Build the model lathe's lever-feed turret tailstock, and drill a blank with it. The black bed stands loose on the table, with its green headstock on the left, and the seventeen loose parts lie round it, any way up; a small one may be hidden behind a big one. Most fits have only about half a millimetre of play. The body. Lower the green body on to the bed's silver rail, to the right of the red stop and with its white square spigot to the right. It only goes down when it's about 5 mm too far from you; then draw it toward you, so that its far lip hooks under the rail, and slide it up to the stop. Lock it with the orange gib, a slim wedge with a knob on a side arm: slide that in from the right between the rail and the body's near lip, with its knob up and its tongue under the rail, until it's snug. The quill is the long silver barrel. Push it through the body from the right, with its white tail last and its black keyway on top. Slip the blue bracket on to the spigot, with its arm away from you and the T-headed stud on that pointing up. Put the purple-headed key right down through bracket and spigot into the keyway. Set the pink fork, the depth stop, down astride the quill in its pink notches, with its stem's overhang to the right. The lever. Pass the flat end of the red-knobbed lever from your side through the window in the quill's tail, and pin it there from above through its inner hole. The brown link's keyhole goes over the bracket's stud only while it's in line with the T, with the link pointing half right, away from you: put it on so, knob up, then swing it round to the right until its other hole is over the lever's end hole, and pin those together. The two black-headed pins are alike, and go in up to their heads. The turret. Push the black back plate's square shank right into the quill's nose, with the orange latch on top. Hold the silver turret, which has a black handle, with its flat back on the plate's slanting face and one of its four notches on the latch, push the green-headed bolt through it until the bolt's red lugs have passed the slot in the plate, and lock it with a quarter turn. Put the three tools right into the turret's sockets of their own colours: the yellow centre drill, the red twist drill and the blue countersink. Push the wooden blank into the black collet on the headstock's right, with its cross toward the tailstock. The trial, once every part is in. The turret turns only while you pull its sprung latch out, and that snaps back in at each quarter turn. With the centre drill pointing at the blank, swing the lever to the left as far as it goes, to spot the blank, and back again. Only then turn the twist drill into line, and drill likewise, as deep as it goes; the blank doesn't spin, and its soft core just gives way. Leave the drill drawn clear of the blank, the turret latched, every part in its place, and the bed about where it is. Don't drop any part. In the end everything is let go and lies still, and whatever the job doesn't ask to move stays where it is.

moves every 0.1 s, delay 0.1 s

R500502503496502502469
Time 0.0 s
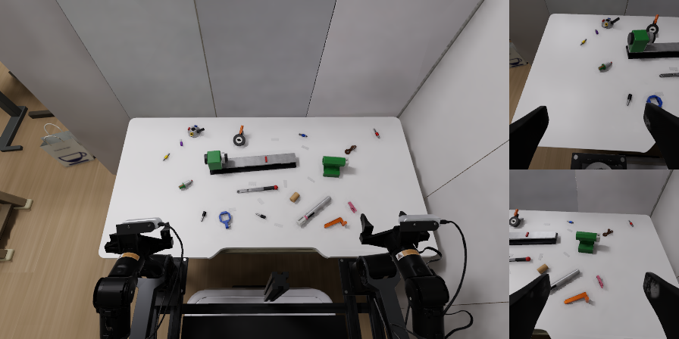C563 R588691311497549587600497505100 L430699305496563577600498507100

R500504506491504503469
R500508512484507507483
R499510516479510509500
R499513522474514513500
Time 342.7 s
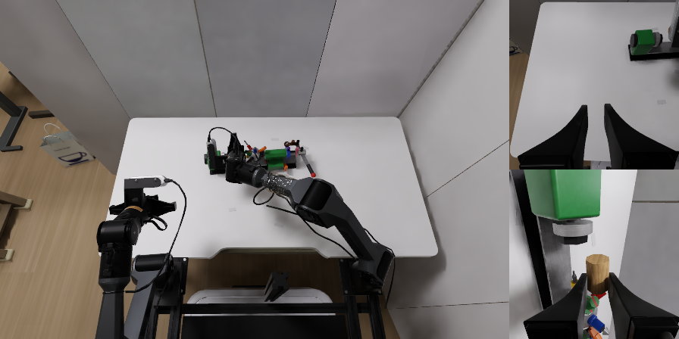C563 R485733384496572570492430571021 L430696324496577564600501506017

R495519500501500503490
R496511501
R497503501
R497498501
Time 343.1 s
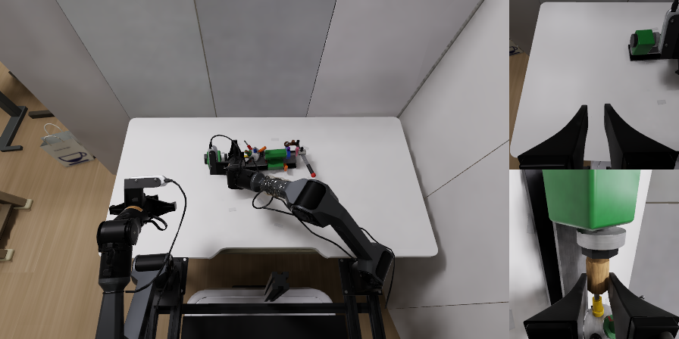C563 R485741384495571570492430571022 L430696324496577564600501506017

R497496501
R498495501
R498495501
R497495501
R498496501
R498496501
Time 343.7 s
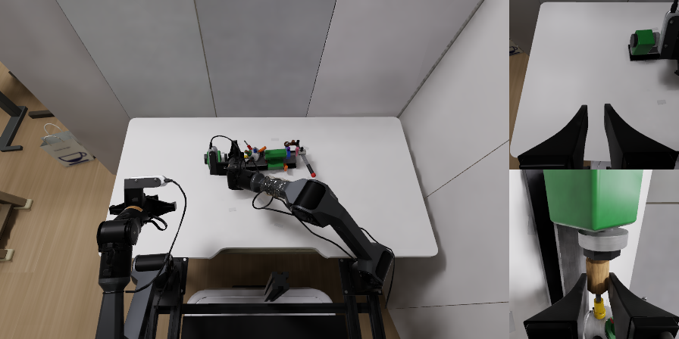C563 R485742384495571570493430571022 L430696324496577564600501506017

R498496501
R498496501
R498496500
R499497500
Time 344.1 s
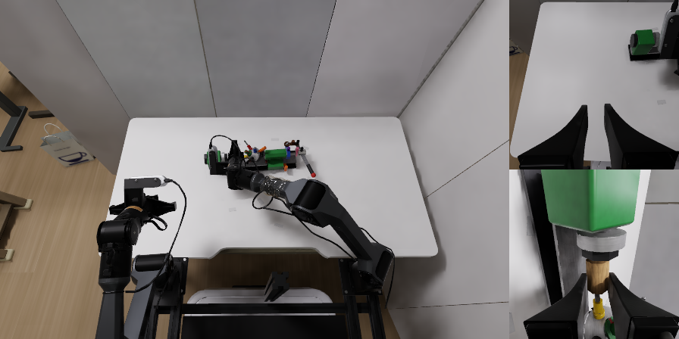C563 R485741384494571570493430571022 L430696324496577564600501506017

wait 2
R499499500
R498499500
R497498500499500500490
R497499499
R499502498
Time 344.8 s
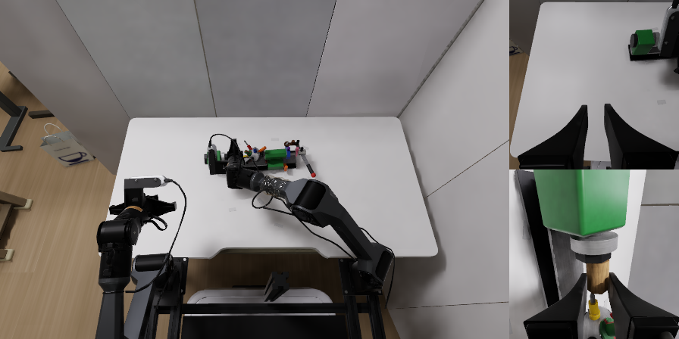C563 R484740385493570571495429570022 L430696324496577564600501506017

R500505498
R500505498
R500505498
R501505498
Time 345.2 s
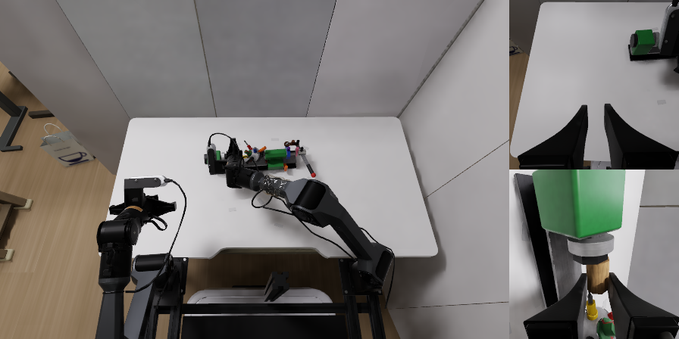C563 R483739385493571570495429570022 L430696324496577564600501506017

R501505498
R500504498
R500503498
R500502499
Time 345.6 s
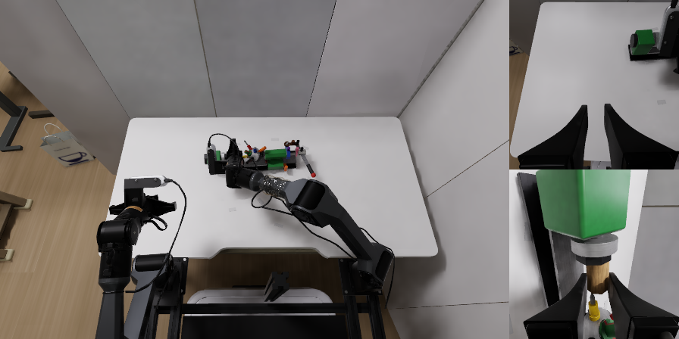C563 R483740384493571570494430571022 L430696324496577564600501506017

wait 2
R500501499
R501502499
R501502499
R501502499
R502502499
R502502500
R502501500
hold
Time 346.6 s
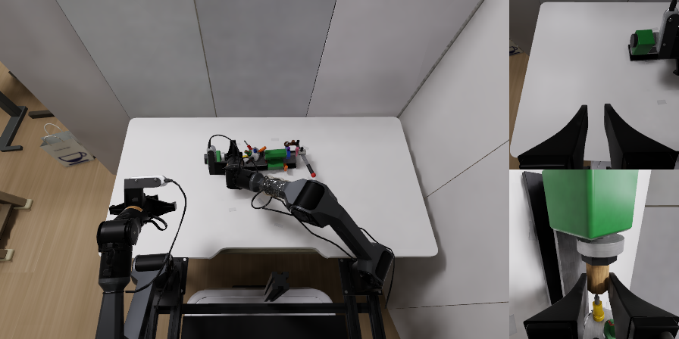C563 R483741384494572570494430571022 L430696324496577564600501506017

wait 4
R499498501
R499498502
R497498502
R495498502
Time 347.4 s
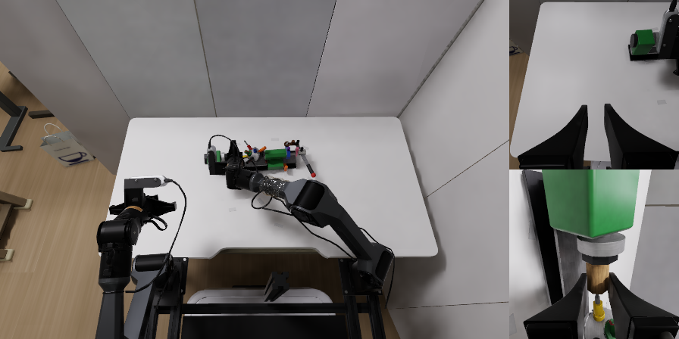C563 R484741384494571570494430571022 L430696324496577564600501506017

R493499501
R492500500
R491499499
R491499499
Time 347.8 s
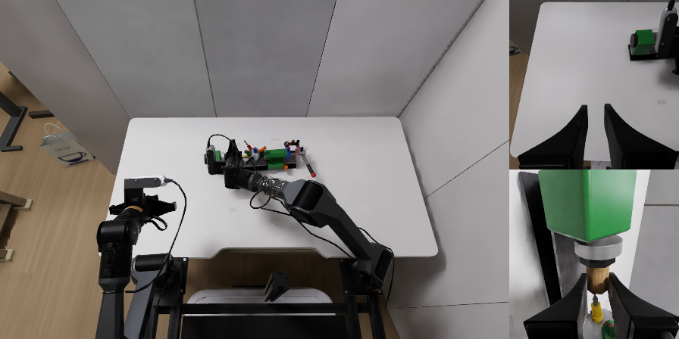C563 R483741384495571570494430571022 L430696324496577564600501506017

R500500500500500500490
hold
hold
hold
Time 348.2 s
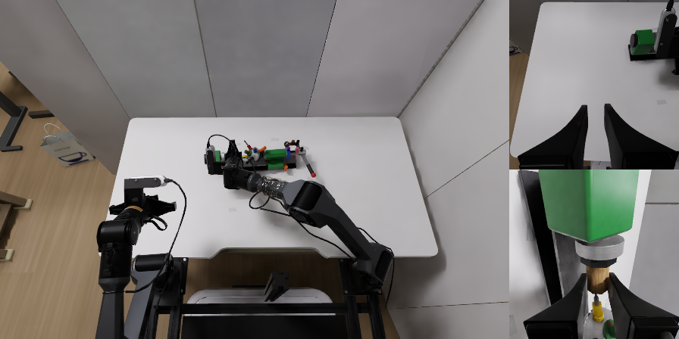C563 R483741384497571570494430571022 L430696324496577564600501506017

R498499500
R498499500
R500498501
R502497501500499502490
R502497502
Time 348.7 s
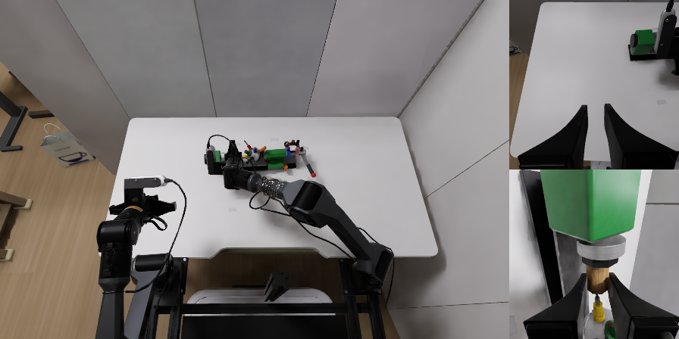C563 R483741384496571570494430571022 L430696324496577564600501506017

R503497502
R502497502
R502497502
R501498502
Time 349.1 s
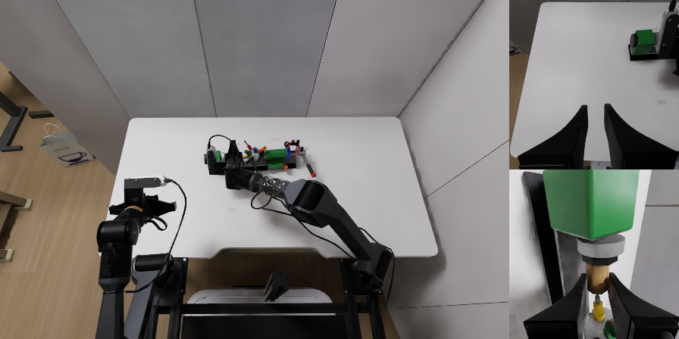C563 R483741383494572570494430571022 L430696324496577564600501506017

R501498502
R502498502
R501498502
R501499501
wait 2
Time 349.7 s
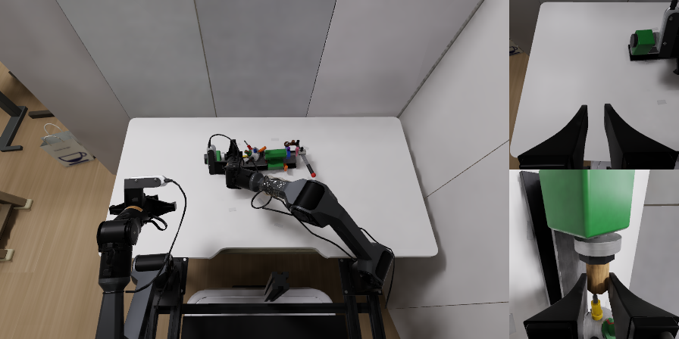C563 R484741384494571570494430571022 L430696324496577564600501506017

hold
R501500501
R501501501
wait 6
R499502500
R499502500
R499502500
R499502500
R499502500
hold
hold
hold
hold
hold
R499500499
R498500499
R497500500
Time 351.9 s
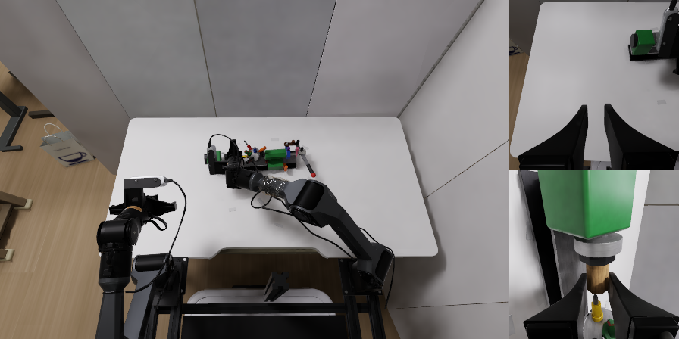C563 R483741384494571570494430571022 L430696324496577564600501506017

R496500500
R496501499
R493500498
R492500497
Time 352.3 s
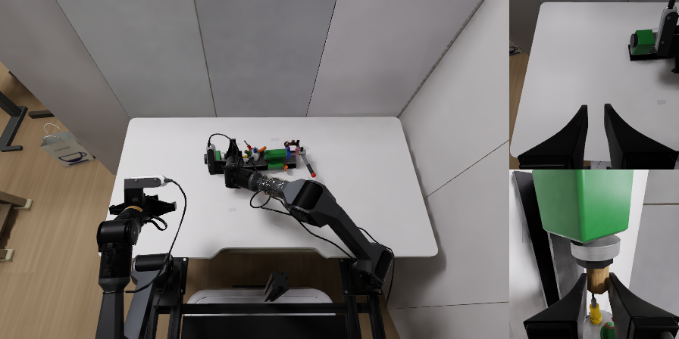C563 R483741385495571570495429571022 L430696324496577564600501506017

R491500496
R490499495
R489499494
R489499494499497500490
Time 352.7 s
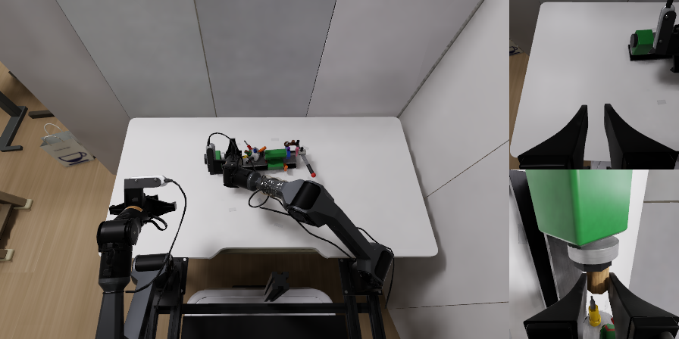C563 R483741386497571570496430571022 L430696324496577564600501506017

R500500500500500500490
hold
hold
hold
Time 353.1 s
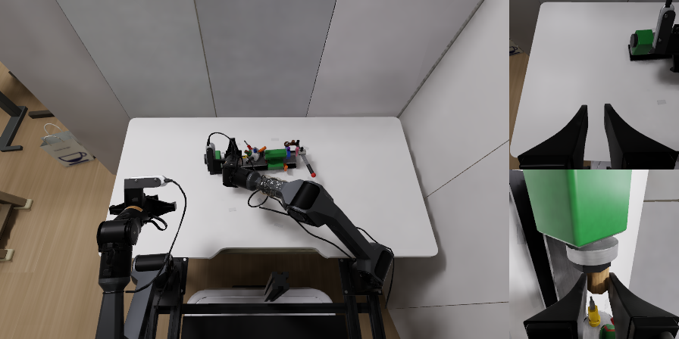C563 R483741386498571570496430571022 L430696324496577564600501506017

R500500497
R501500496499498500490
R502498495498497500490
R503496495499497500490
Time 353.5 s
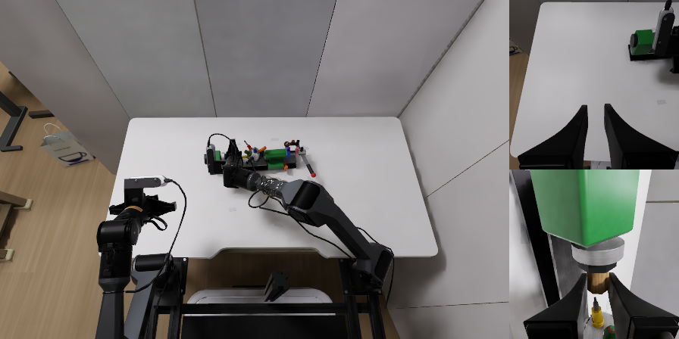C563 R483742386497571570495430571022 L430696324496577564600501506017

R503496495
R503497496499498500490
R502497498
R502496500
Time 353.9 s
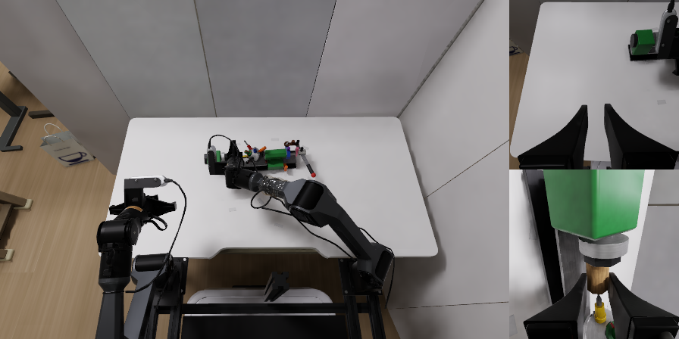C563 R484742384495572569493431572022 L430696324496577564600501506017

R502497500
R502497500
R502498499
R501498500
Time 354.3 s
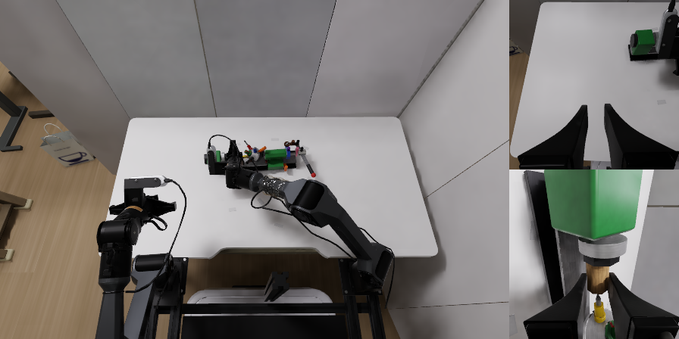C563 R483742384494572569493431572022 L430696324496577564600501506017

hold
hold
hold
R501499500
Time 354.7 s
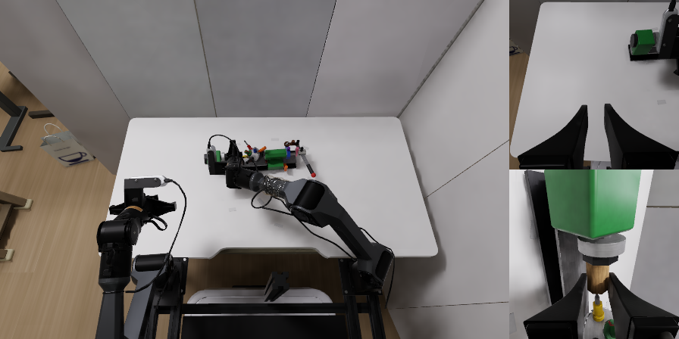C563 R483741384494572569492431572022 L430696324496577564600501506017

R501498500500502500490
R501498500
R500498501
R500498501
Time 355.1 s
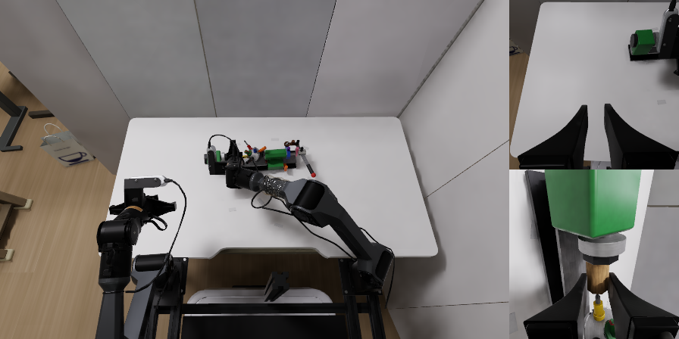C563 R483741383494573569493431572022 L430696324496577564600501506017

R499498501
R499498501
hold
hold
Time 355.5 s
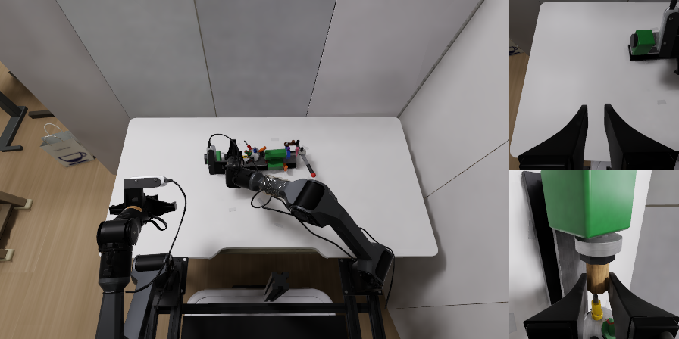C563 R483740384494572569494431572022 L430696324496577564600501506017

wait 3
R501502500
R501503500
R501503500
R500503500
R500503499
R500503499
R500502500
R500502500
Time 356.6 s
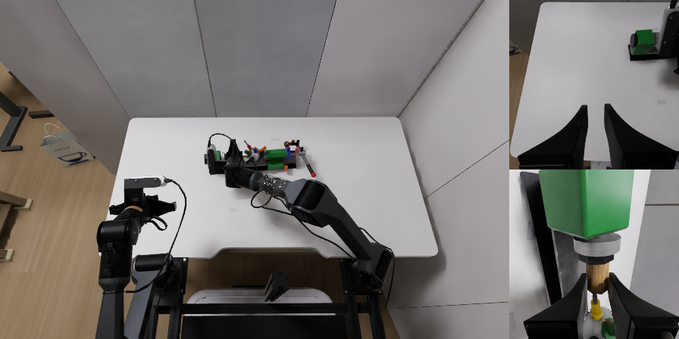C563 R483740384494572569494431572022 L430696324496577564600501506017

hold
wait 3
R499500500
R499500500
R497499500
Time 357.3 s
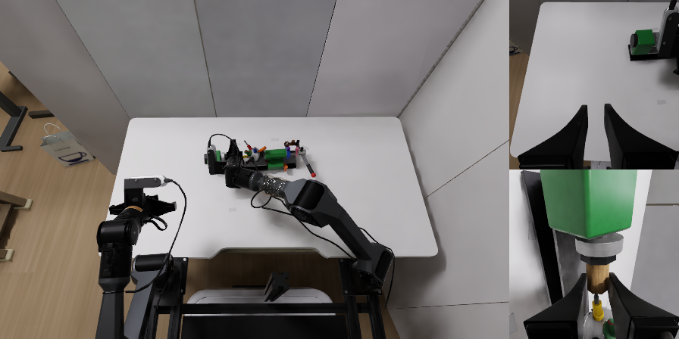C563 R484741384495572569494431572022 L430696324496577564600501506017

R495498500
R493498500
R492498499
R491498498
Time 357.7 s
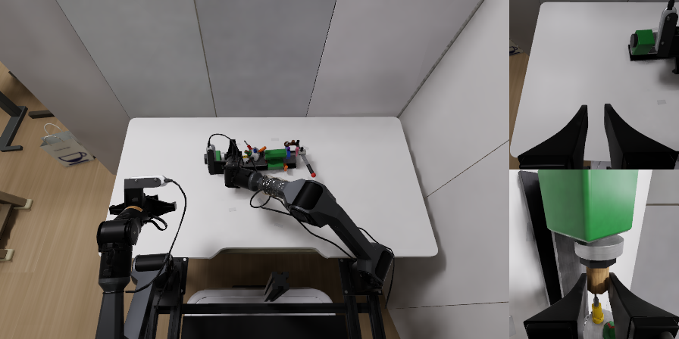C563 R483741384495572569494431572022 L430696324496577564600501506017

R490497497
R490497496
R490497495
R490497495
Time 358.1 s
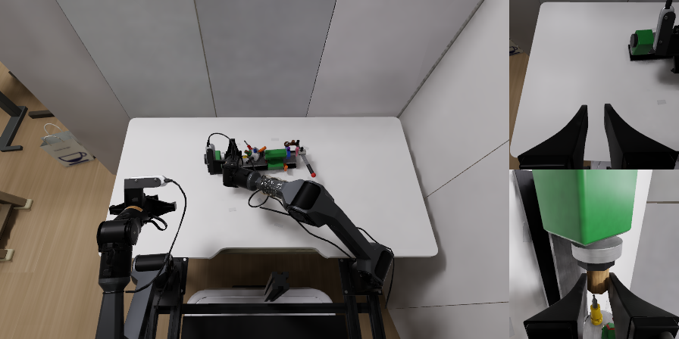C563 R483742385497572569494431572022 L430696324496577564600501506017

R490497495
R490497495
R490497495
R490497495
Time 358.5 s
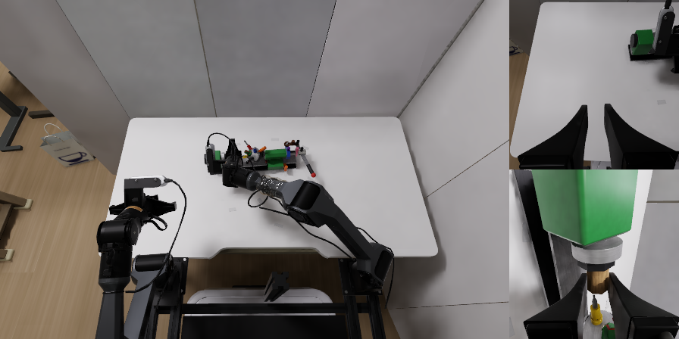C563 R483742385498572569494431572022 L430696324496577564600501506017

R491497495500498502490
R491497495500498502490
R491498495
R492498495
R500500500500500500490
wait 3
R499500500500500500509
R498500500
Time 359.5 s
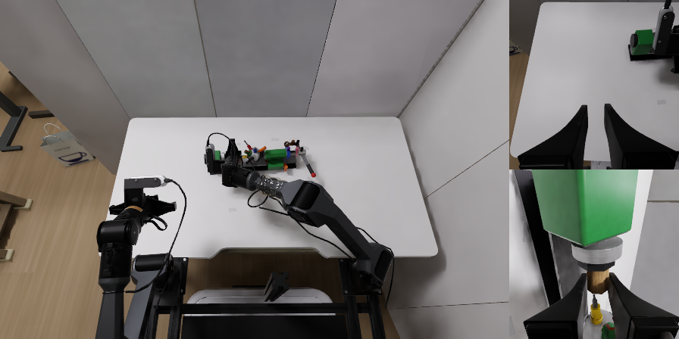C563 R483742385498572569494431572022 L430696324496577564600501506017

R497500500
R496500500
R495500500
R494500500
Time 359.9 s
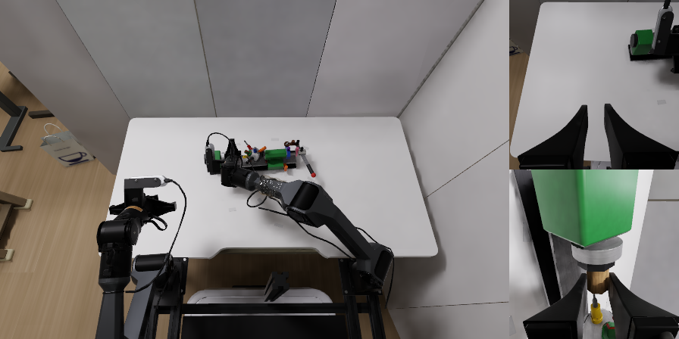C563 R483742385500573569495431573022 L430696324496577564600501506017

R493500500
R492500500
R500500500500500500500
hold
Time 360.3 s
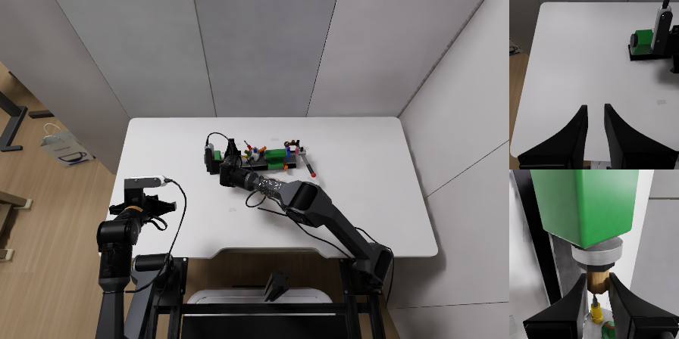C563 R483742385501573569495432573022 L430696324496577564600501506017

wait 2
R501500500500499501490
R503499499500498502490
R505499499501497502490
R506498500501497503490
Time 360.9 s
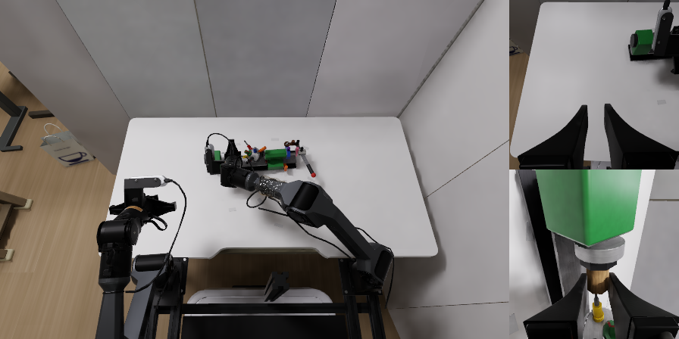C563 R483742384500573568494432573022 L430696324496577564600501506017

R507498502501498502490
R508499503500499502490
R508500503
R508500503
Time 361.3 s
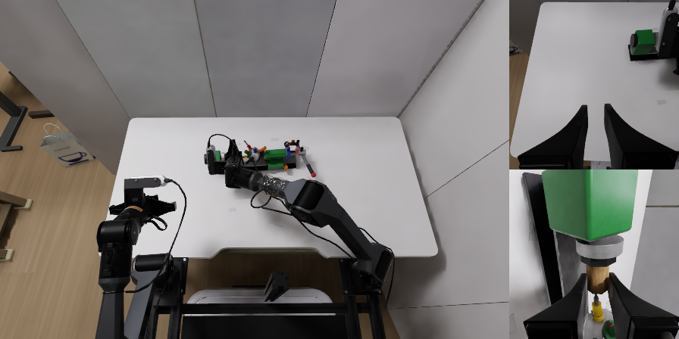C563 R483741384494572569493431572022 L430696324496577564600501506017

R508500503
R508500503
R508500503
R507500503
R507500503
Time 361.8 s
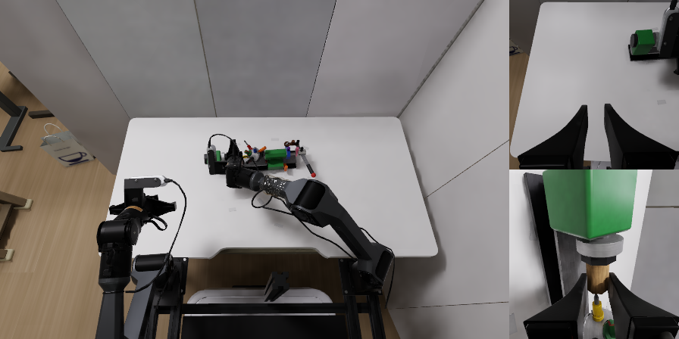C563 R483741384493573569493431572022 L430696324496577564600501506017

R507500503
R506500503
R506501503
R505501503
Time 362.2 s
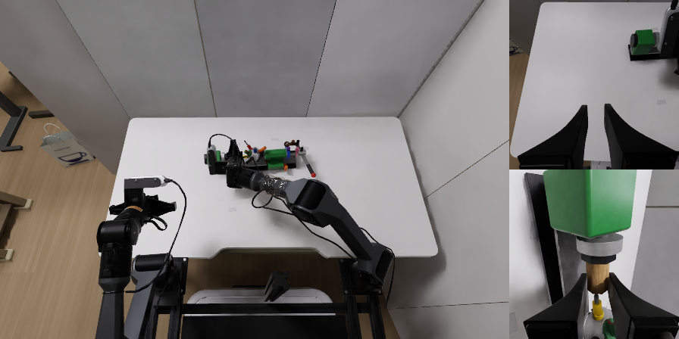C563 R483741383493572569494431572022 L430696324496577564600501506017

R505501503
R505501503
R503501502
R502501501
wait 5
R501501501
R501501501500501499490
R500502501
R500502502
R498501501
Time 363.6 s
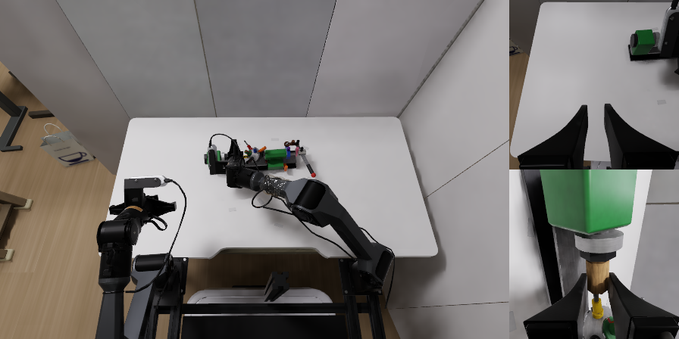C563 R484741384495572569494431572022 L430696324496577564600501506017

R498500501
R498499501
R498499501
R498499501
hold
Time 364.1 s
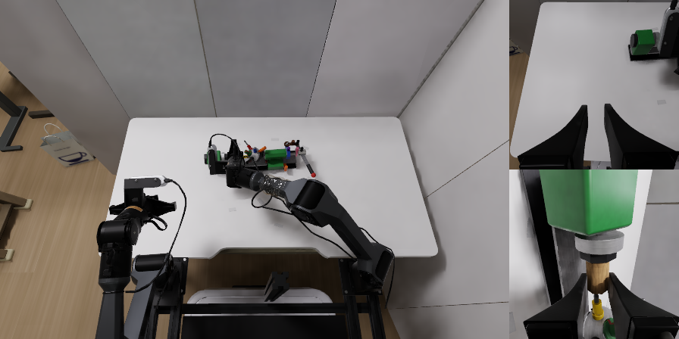C563 R484741384495572569494431572022 L430696324496577564600501506017

hold
hold
hold
R499500499
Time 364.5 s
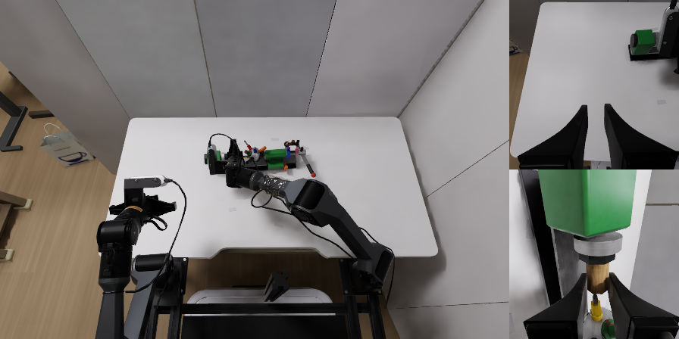C563 R484741384494572569494431572022 L430696324496577564600501506017

R498501499
R497501499
R496501499
R493500499
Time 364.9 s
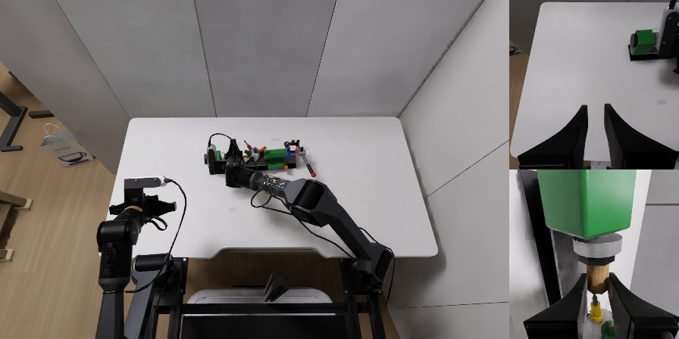C563 R483741385495572569494431572022 L430696324496577564600501506017

R492500499
R493500498
R492500496
R492500496
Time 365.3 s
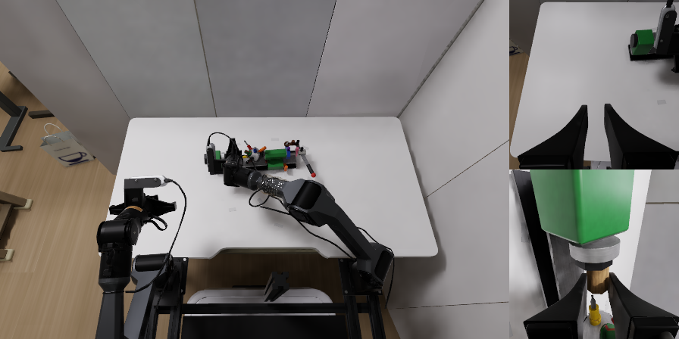C563 R483741386496572569495431572022 L430696324496577564600501506017

R491499495
R490499495
R491499494
R491499494
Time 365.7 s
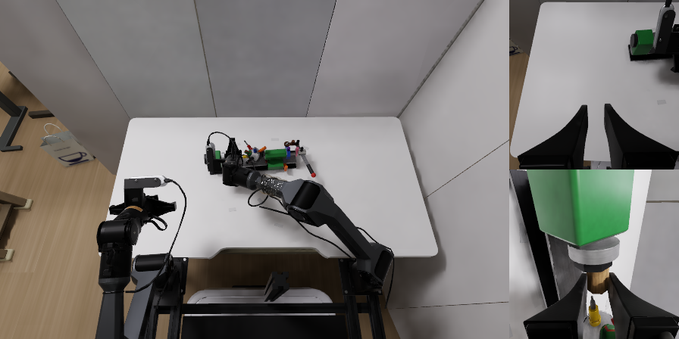C563 R483742386498572569495431572022 L430696324496577564600501506017

R491499494
R491499494
R491499494
R491499494
R492499495
R492499495
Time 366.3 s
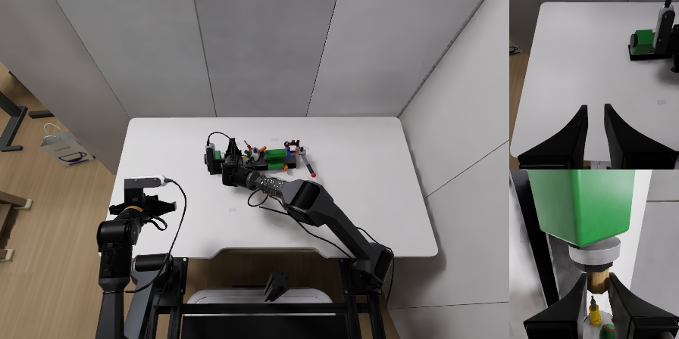C563 R483742386498572569495431572022 L430696324496577564600501506017

R492499496
R500500500500500500490
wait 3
R499500500500500500509
R498499500
R497499500
R496500500
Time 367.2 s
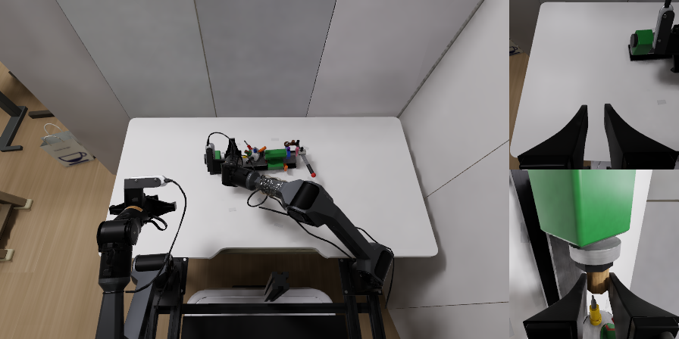C563 R483742386499572569495431572022 L430696324496577564600501506017

R495500500
R494500500
R493500500
R492500500
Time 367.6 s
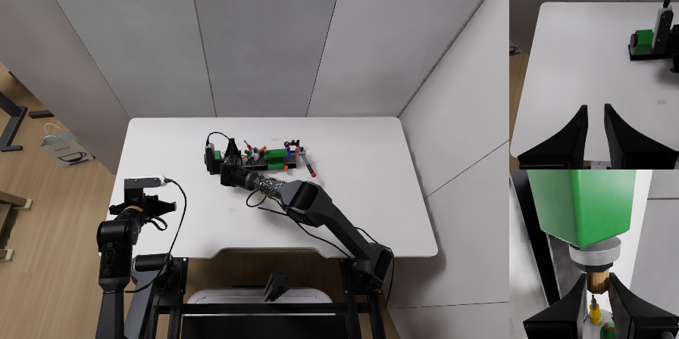C563 R483741385501573569495431572022 L430696324496577564600501506017

R492500500
R500500500500500500500
hold
hold
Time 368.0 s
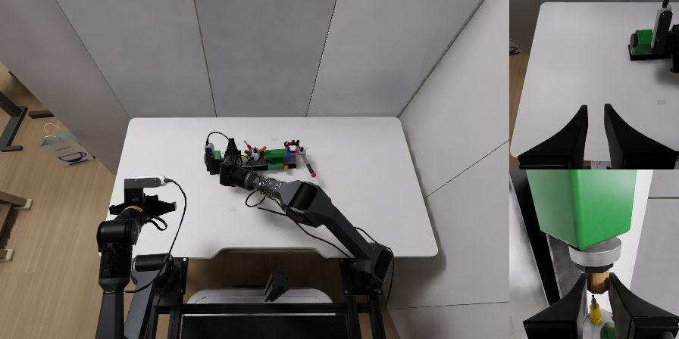C563 R483742386501573569495431573022 L430696324496577564600501506017

hold
R501500499500499501490
R503499499500498501490
R504499499500497502490
R506497500501497503490
R507497501501498503490
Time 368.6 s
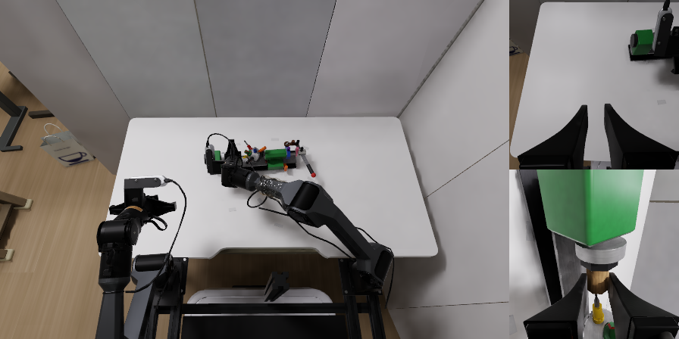C563 R483742384498573569493432573022 L430696324496577564600501506017

R507498502
R507499503
R508500504
R508501504
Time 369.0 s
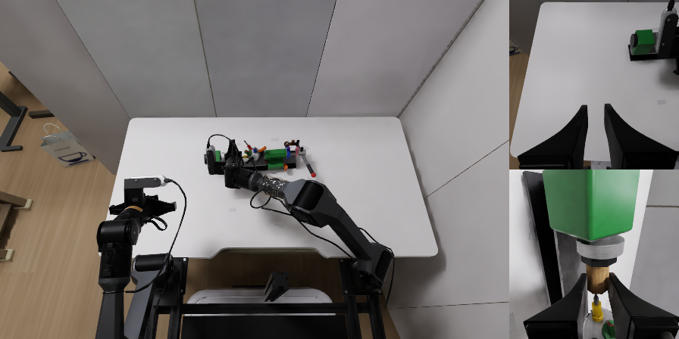C563 R483741384495572569492431572022 L430696324496577564600501506017

R508501504
R508501504
R507500504
R507500504
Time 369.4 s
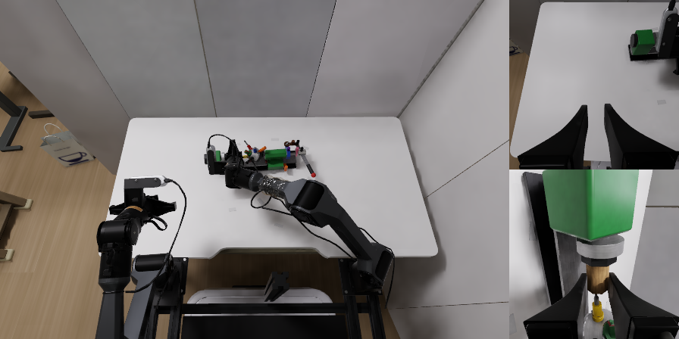C563 R483741384494572569493431572022 L430696324496577564600501506017

R507500503
R507500503
R506500504
R504499504
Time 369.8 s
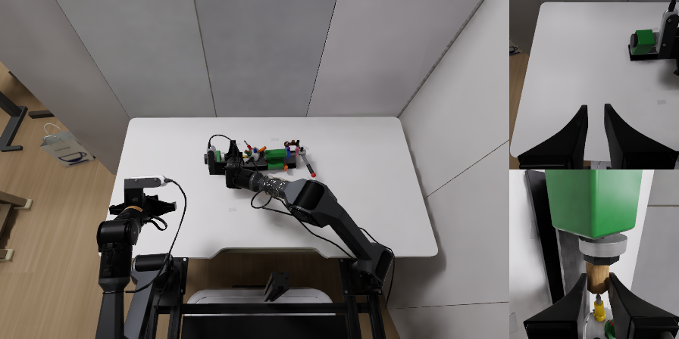C563 R484741383494573569493431572022 L430696324496577564600501506017

R503498503
R503498502
R502499502
R501499502
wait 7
L492498498498498502500
L483496497496496504500
L479493503492501505500
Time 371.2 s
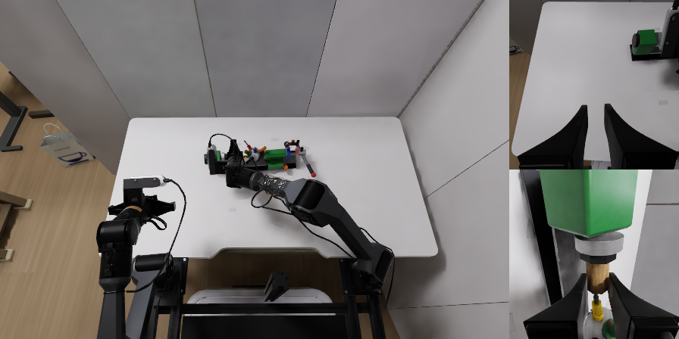C563 R484741384494572569494431572022 L428695324493577564600502508017

L481493510488507505500
L495495526485520504500
L507499537483529502500
L517502547484534502500
